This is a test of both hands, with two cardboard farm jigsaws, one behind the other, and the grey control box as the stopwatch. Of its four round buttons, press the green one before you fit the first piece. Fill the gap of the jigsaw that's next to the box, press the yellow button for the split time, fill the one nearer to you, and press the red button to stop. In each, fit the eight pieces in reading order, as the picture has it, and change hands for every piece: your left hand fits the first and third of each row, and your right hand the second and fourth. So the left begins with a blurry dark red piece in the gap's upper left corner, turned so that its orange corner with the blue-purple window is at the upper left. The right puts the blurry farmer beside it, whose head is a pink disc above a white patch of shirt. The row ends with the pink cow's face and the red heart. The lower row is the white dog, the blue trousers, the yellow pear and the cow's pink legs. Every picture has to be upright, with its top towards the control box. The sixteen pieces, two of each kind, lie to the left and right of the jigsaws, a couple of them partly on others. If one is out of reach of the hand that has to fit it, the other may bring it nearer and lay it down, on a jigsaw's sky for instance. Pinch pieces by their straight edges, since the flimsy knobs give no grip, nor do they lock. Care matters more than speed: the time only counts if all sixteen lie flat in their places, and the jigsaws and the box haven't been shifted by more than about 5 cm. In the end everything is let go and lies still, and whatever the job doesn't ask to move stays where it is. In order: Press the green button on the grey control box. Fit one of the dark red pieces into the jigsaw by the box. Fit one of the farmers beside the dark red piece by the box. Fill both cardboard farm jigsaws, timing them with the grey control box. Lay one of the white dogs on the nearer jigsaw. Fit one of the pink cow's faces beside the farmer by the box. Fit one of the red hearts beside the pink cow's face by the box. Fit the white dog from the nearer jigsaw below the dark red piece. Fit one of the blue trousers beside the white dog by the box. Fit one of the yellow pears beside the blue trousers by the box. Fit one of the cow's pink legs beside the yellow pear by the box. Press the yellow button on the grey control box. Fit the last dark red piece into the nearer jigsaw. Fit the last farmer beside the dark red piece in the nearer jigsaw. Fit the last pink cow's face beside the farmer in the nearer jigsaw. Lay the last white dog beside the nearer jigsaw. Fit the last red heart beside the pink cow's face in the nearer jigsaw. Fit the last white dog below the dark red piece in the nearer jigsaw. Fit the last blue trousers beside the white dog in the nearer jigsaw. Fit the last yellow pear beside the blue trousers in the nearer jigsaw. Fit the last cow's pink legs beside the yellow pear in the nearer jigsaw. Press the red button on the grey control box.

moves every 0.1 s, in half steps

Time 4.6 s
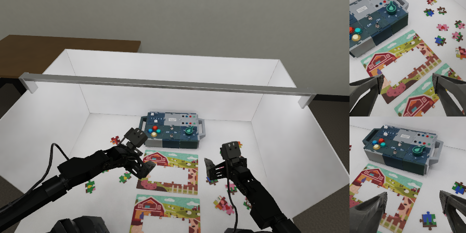C547 R542665342471554579595504532070 L478662339548577543428507569070

R491506513498500498460 L486510505492492496500
R479512523498498498460 L475520512486482495500
R455522551496494496460 L444540527471462490500
R434526570496492494463 L422556539459446486500
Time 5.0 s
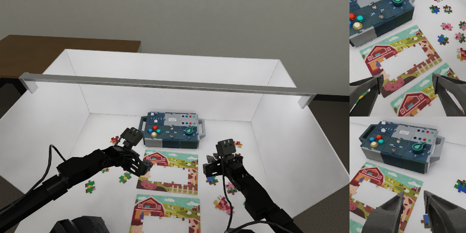C547 R539670347473558576595505530017 L473667341545580539420517557070

R417536591494488492475 L399574548449428485500
R406540602495484488492 L389582549445418483500
R402542608493486490500 L383588549445412485500
R398540608495486490500 L381588549445408487500
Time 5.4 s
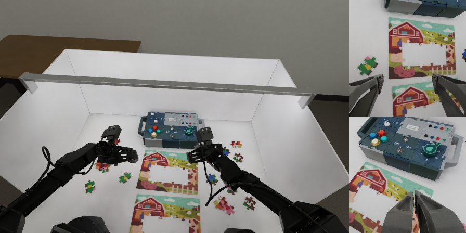C547 R525680365472566570594502535000 L453683350534589531406535503070

R398540608494486492500 L383588549449408491500
R398540608494486492500 L383588551453408493500
R398540608492488494500 L383580557460406496500
R398536606492490496500 L381578561464404500500
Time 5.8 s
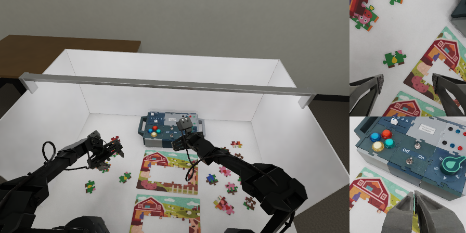C547 R510691384472573563591499541000 L433700358523596519425529441070

R396534604492488496500 L381578559468404504500
R394532606492488498500 L379576561470404508500
R396530604492488498500 L379576561475406512500
R396526600494490498500 L381576559477410513500
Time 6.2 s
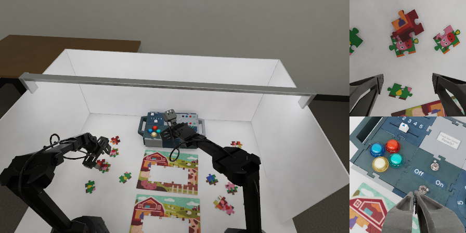C547 R497702400472578556589499546000 L415714366512599509466513407070

R409510585496490500500 L397566552485424513500
R420500569498490500500 L412556543489436513500
R439482548502492502500 L440538532495458510500
R454472533504494504500 L457522525498472508500
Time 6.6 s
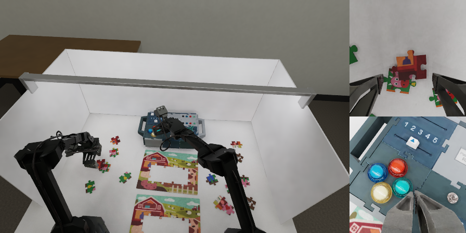C547 R486711414472582550587500549000 L400728371502600501508501400070

R463460516506494504500 L473510520502486504500
R470454508508494504500 L483506513502494502500
R476452503508496504500 L487500511
R474450502508496506500 L489496513504498502500
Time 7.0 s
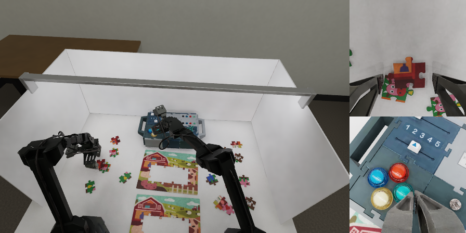C547 R485711415472583549587500549000 L399731372501600500511500401070

R476452501508496504500 L487492511504496502500
R474452502508496504500 L489488513506496502500
R480456503508496504500 L489486511504496502500
R488464503506498504500 L490486509
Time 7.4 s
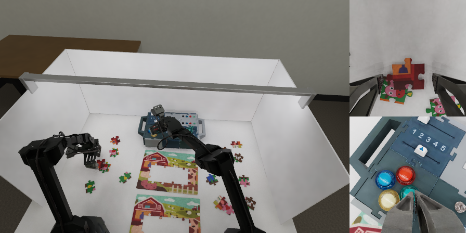C547 R483709414471582550586500551000 L398732372501600500512500401070

R496468504 L490486509
R500478504 L489486511
R500488504 L490488509
R502496502 L494488506
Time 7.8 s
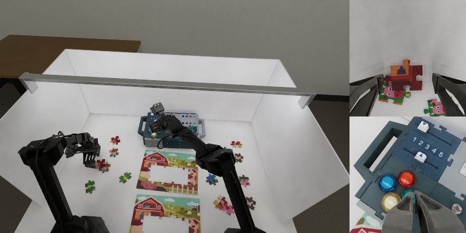C547 R482706415470580551586500551000 L398731373500600501512501401070

L496490504
L498490506
L498494502
hold
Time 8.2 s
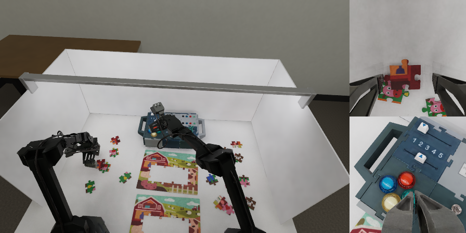C547 R482706415470580552586500551000 L397730374500600502513502401070

hold
hold
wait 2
R500514498 L504512492
R494528494 L505522486
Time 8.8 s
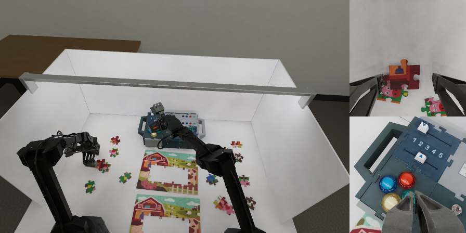C547 R482706415470580552586500551000 L397730374500600502513502401070

R496536492 L505530484
R496544494 L505532486
R496548492 L505536486
R498554492496500496500 L505536484
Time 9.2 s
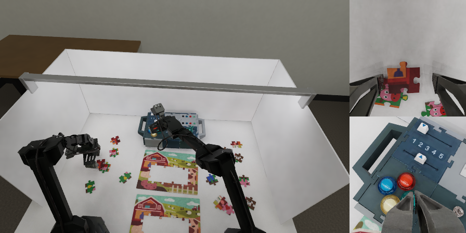C547 R482708416469579554586500550000 L397733374500600504513504401070

R497552490494500496500 L505530484
R497548490494498496500 L505526484
R495544490494498498500 L505522484
R495538490 L505520484
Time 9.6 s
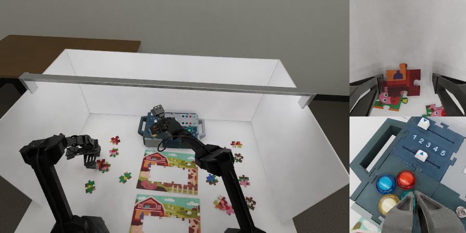C547 R482710416469579553586500550000 L397734374500600504513504401070

R497534490 L505518484
R500534492496500496500 L505518484
R500534492496500496500 L505516484
R498534492496498496500 L505518484
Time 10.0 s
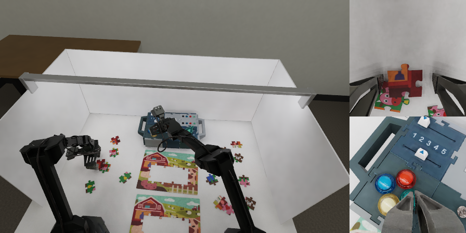C547 R482712415470579553587500550000 L397735373500600503513503401070

R500526492 L503512488
R498514494 L504508492
R496508494 L502506494
R496506494 L502506496
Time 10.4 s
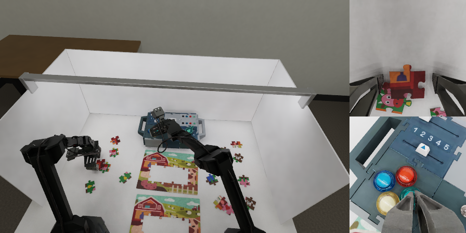C547 R482714415470580552586500550000 L397736373500600503513503401070

R498506496 L502504496
R498506496 L502504496
R498506496 L502506494
R496502496 L502506494
R498502498 L502506494
R498502498 L502504496
R498502498 L502504496500502500500
R498506496 L502506496
R498506496 L502504498
R498506496 L502504496
R498502498 L502504496
R498502498 L502504498
R498506496 L502504498
R498502498 L502504498
R498504496 L502504498
R498502498 L502504498
R498506496 L502502498
R498504496 L502504498
R498504496 L502504498
R498502498 L502504498
R498502498 L502504498
R498506496 L502504498
R498504496 L502504498
R498502498 L502504498
R498504496 L502504498
R498504496 L502504498
R498502498 L502504496
R498506496 L502504498
R498504496 L502506498
R498504496 L502504496
R498502498 L502504498
R498502498 L502504498
R498502498 L502506498
R498504498 L502504498
R498504496 L502504498
R498504496 L502504498
R498502498 L502504496
R498504496 L502504496
R498502498 L502504498
R498504496 L502506498
R496502498 L502506498
R498502498 L502506496
R498504496 L502506496
R498502498 L502506496
R498502498 L502506496
R498504496 L502504498498500498500
R498506496 L502506496
R498502498 L502506496
R498504496 L504506496
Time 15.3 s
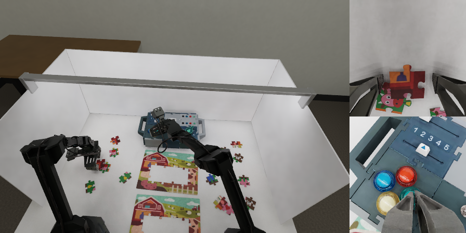C547 R482714415470580552586500551000 L397736373500600503513503401070

R498502498 L502506496
R498504496 L502506496
R498504496 L502506496
R498506496 L502506496
R498502498 L502506496
R498504496 L502506494
R498504496 L502506496
R498504496 L502506496494502498500
R498502498 L502502494494502498500
R498504496 L504502496494502498469
R498506496 L502504496496502500469
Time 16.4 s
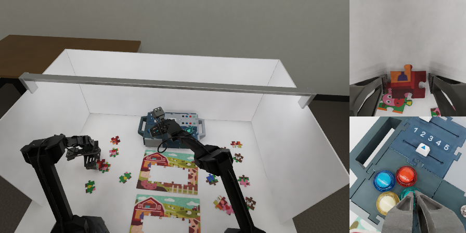C547 R482714415470580552586500551000 L397736372501600501513501401059

R498506496 L502504496498502500481
R498502498 L502504498498502500491
R498502498 L502504498498502500491
R498504496 L502504498498502500491
R498486496 L502494498
R498472496 L502482498
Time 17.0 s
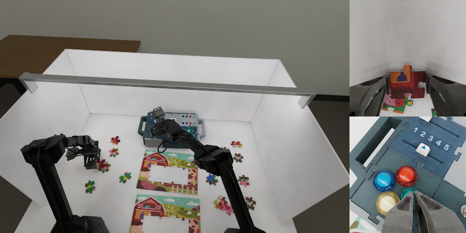C547 R482714415470580552586500551000 L397736372500600500513500401049

R514446497496502500540 L520472499498510500490
R530424498496504500540 L536462504502520500490
R572428504492510502540 L575458508504542500490
R609438506490514503536 L607462506504558498490
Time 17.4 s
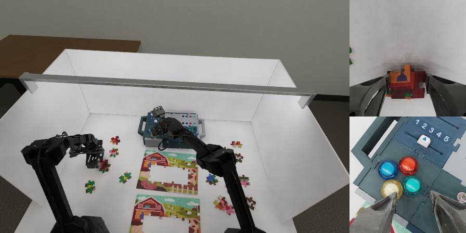C547 R486710410472585545586502551049 L405732371501600498497498400049

R651454509484522501523 L636470504504574498490
R673462510480524501510 L652476501504580498490
R673462504480526501500 L660482499504584498490
R672464500480524499500 L662486499504586496490
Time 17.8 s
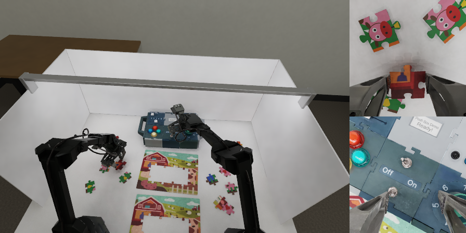C547 R512709409478591535592507539066 L431730370501600497450498414049

R668464498482524497500 L660486501504586496490
R668468496482524497500 L661490505504584496490
R670470496482524497500 L659492505504584496490
R670470494482524495500 L659494505504586496490
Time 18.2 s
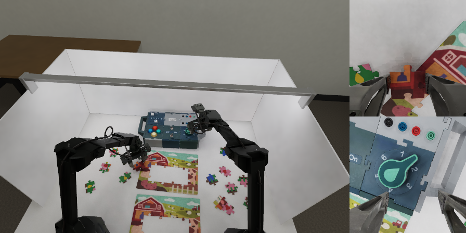C547 R539708406484596523596509527066 L458730370501600497413499451049

R672476492480524493500 L636498504502584496490
R672474496484524493500 L615498505502582496490
R672510496484524493500 L579500507502566496490
R674548496483526491500 L555498511504554494490
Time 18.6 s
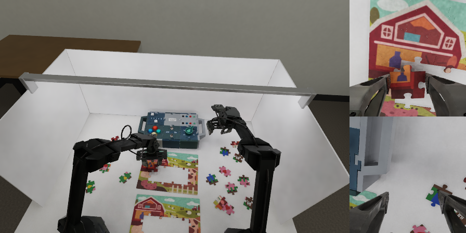C547 R565710404491599512599508513066 L476731368499600495400499497049

R670578492481526489500 L533502510504536496490
R666582492481524489500 L521504511504524496490
R642566494485520491500 L517504509504512496490
R622548495489518491500 L517502509506506496490
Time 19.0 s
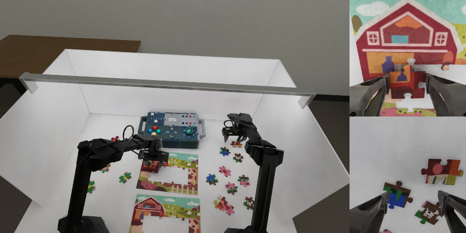C547 R590725401497600500600503500066 L477734368499600495400500510049

R588526501496512492500 L517498511506502496490
R562510502498508494500 L515498509
R538504506500506498500 L512496507
R528502506 L512494507
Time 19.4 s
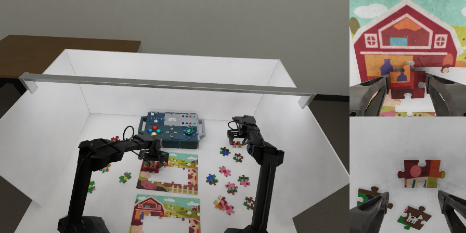C547 R596730400499600497600501498066 L478735369500600495400500510049

R524500507504506498500 L512492507
R524498507504504498500 L512492505
R524494507504504498500 L512490507
R522490505504504500500 L512492505
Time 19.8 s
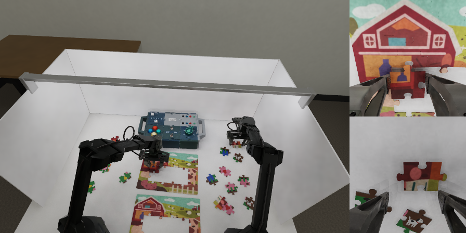C547 R596731401499600497600501498066 L478735369500600496401500510049

R522488507504504500500 L508492504
R524488505504506500500 L506492506
R522488505504506498500 L504494506
R524486505504506498500 L502494506
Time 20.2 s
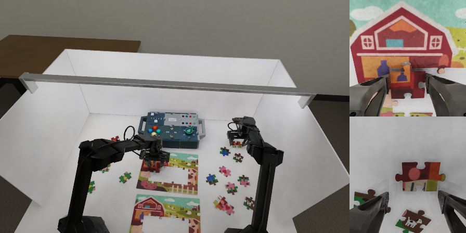C547 R597732401499600497600501497066 L479734369501600496401501510049

R520488503 L500496502
R510486507 L500496502
R506488506
R502490504 L500496502
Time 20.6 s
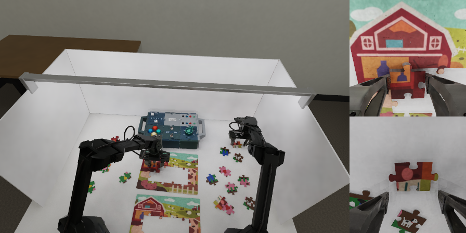C547 R599731401500600498600500496066 L479734370501600497401501510049

R502490504
R500490504
R500492502
R498494502
R498496502
hold
